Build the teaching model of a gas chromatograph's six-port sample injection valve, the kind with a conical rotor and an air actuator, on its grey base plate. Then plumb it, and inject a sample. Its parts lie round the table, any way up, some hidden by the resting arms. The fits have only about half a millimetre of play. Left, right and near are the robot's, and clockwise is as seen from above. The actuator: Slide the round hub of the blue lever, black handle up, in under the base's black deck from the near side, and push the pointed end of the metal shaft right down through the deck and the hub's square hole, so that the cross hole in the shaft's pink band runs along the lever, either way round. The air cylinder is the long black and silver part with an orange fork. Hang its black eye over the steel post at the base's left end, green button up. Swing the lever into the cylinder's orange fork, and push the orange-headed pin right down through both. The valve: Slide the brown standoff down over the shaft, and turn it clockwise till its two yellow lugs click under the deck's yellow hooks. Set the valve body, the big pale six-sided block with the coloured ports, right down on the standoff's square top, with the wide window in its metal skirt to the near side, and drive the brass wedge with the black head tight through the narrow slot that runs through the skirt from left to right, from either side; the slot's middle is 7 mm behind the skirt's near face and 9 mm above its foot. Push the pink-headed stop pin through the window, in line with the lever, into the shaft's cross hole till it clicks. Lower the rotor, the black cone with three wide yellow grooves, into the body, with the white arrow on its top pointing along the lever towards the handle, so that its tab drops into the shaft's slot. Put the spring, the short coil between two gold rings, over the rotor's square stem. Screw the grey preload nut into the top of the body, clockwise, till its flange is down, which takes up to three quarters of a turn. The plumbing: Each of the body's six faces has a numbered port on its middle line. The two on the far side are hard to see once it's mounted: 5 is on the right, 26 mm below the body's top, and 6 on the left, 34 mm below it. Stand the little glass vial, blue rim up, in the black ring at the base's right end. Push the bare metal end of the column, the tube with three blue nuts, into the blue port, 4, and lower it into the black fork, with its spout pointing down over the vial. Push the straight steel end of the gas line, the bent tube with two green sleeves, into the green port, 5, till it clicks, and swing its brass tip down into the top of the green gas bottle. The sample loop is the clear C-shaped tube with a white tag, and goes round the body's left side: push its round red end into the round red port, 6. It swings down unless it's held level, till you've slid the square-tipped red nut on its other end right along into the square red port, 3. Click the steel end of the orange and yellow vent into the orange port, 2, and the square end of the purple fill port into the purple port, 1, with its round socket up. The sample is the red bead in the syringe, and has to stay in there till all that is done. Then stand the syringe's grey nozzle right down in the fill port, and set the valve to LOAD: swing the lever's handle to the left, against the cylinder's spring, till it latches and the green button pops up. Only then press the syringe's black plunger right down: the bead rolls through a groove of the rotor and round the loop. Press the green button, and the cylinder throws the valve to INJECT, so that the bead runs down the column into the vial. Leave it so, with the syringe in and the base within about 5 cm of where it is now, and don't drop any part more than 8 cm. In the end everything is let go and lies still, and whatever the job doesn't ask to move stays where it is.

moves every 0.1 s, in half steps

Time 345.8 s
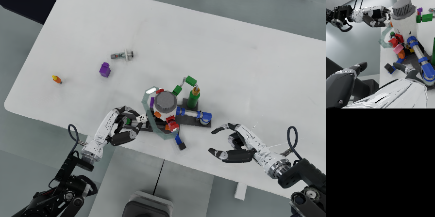C574 R526648272409541510527536589047e581573200 L478657289595517527473500596017e392637210

R422546524519506513500
R432546518514504510500
R445536512510502505500
R448526502506500504500
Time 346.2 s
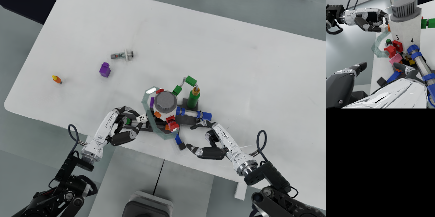C574 R513656276408535517528529592048e578584207 L478657289595518527473500596017e392637210

R453516497
R453510492
R471502495
R489500497
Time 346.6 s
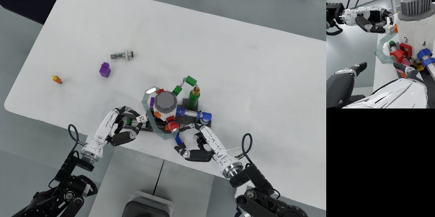C574 R506658275407534517527528592048e576588210 L478657289595518527473500596017e392637210

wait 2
R499496503
R499496503
R501498502
hold
R498498507
R497500511
R496502512
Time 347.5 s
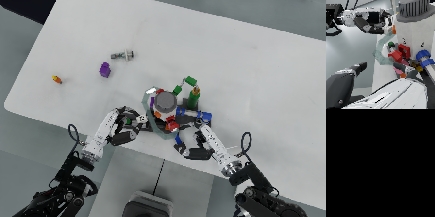C574 R506658276407533517527528592048e575588211 L478657289595518527473500596017e392637210

R494502513
R495500510
R497500509
R496500508
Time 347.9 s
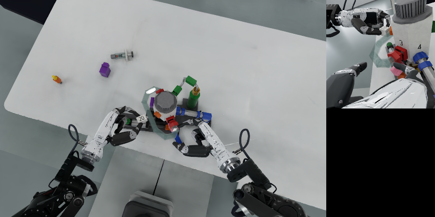C574 R505658278407533517527528592048e574589212 L478657289595518527473500596017e392637210

R496500508
R496500508
R496500508
R496500508
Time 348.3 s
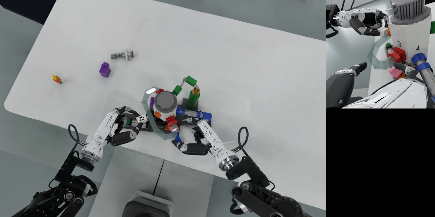C574 R505659279407534517527528592048e574589213 L478657289595518527473500596017e392637210

R496498508
R497498509
R497498509
R497498509
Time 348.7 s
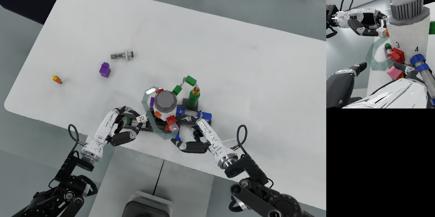C574 R504659280407534517527529592048e573589213 L478657289595518527472500596017e392637210

R497498509
R498496507
R500500500
L503500497
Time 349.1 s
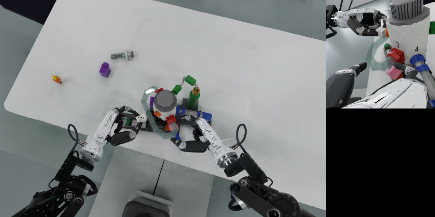C574 R504659281407534517527529592048e573590214 L478657290595518527472500596017e392637210

L503500497
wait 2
R507496496
R516490492
R529482499
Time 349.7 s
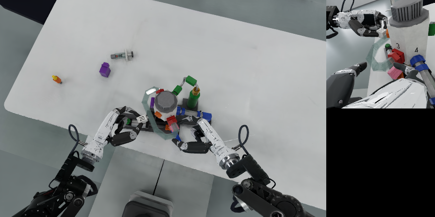C574 R505658280407533517527528592048e574589213 L478657289595517527473500596017e392637210

R540476506
R540478508
R537482509
R523490505
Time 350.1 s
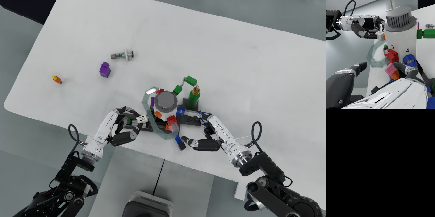C574 R512654281407533517527528592048e576585210 L478657289595517527473500596017e392637210

R511496503
hold
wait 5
L498500501500500500514
L498500501500500500512
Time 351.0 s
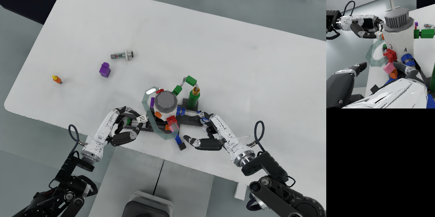C574 R513653281407533517527528592048e577584210 L478657289595518527473500596017e392637210

L500500500500500500507
hold
hold
hold
L496498499500500500526
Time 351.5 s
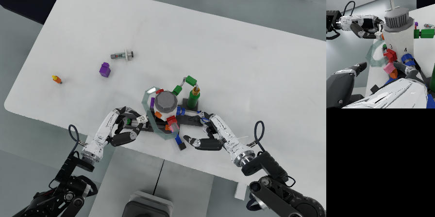C574 R513653281407533517527528592048e577584210 L478657289595517527473500596024e392637209

L491498499500500500526
L492500501500500500513
L494500502500498500505
L482494497
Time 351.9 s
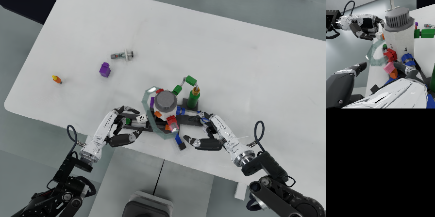C574 R513653281407533517527528592048e577584210 L477657289595517527473500596041e391637209

L473490494
L470494493
L475496494
L480496496
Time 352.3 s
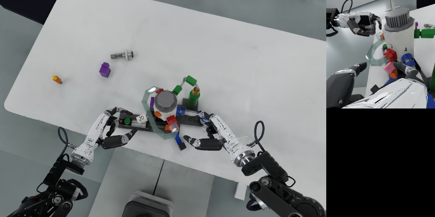C574 R513653281407533517527528592048e577584210 L472655287595517527472501596041e387634207

L482496497
L484496497
L487498498e497494484
L489498497e499494484
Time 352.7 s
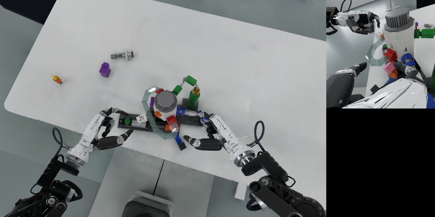C574 R513653281407533517527528592048e577584210 L470654286595517527473500596041e385633205

L491498497
L489496499
L492498501
L496500501
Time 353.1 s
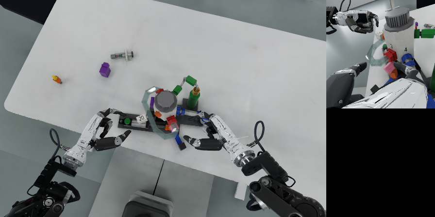C574 R513653281407533517527528592048e577584210 L469654286595517527472501596041e384632204

hold
hold
R530494496 L475498515498500507500
R561486492 L454496526496498512500
R602492491 L428490539492498521500
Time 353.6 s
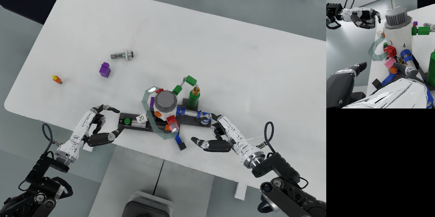C574 R520652280407533516526529592048e579582206 L461653290593524528471502596041e380629207

R625498488 L411490551490498527500
R623516489 L397488559489500531500
R606526488 L388490562489500535500
R576530487 L385488566489500537491
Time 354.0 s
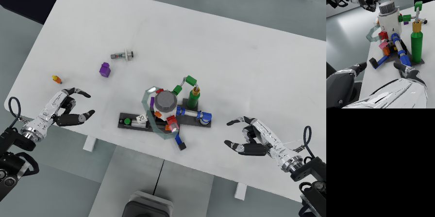C574 R542654277407533517527528592048e581582201 L440652302585546526468506595041e369620217

R558528491 L385492568489498537491
R528518495 L385500572488498540500
R506510498 L384504575486496540500e449376593
R497502499 L383510579487496544500e467372597
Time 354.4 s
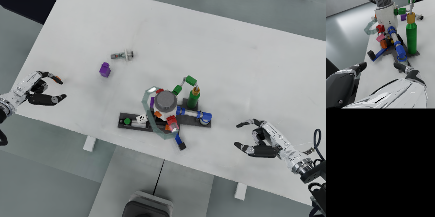C574 R547657277407534517527528592048e582584200 L417655314570569520465509593038e360603232

L384514583489496548500
L414524577491496543500
L442530574493496536500
Re504510488 L470524573499498530500
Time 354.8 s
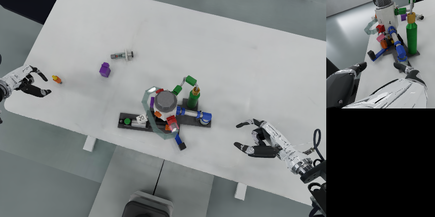C574 R547657277407534517527528592048e582584200 L400667322546588509460511591038e362589249

Re504512488 L482522573503498527500e551472589
R504504499 L499512566504498518500e549484572
L509504558504500511500e544492555
L516494537506502504500
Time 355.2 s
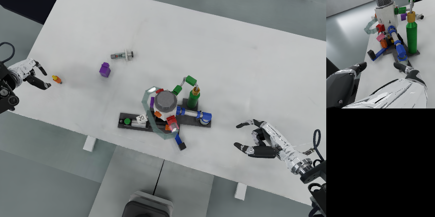C574 R548657276407533517527528592048e582585199 L396673330534594508457508590038e369586261

L515492518
L506498504
hold
hold
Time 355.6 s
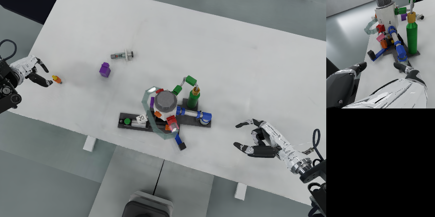C574 R547657277407533517527528592048e582585199 L398672332534593510458506591038e371586262

hold
L506516500
L511532501
L515538499
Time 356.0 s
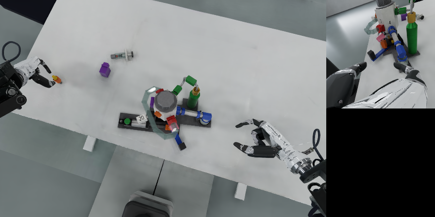C574 R547657277407533517527528592048e582586199 L399676333534593510458505590038e372588263

L515534499
L510520499e513502513
L504508499e509494509
L508494510501500497485
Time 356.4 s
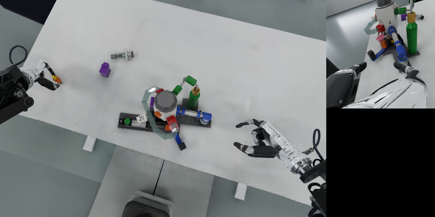C574 R547657277407533517527528592049e582586199 L400679332534594509458506590033e374590265

L506502504500500500485
L504504501500500500476
L503502501500500500482
L500500500500500500488
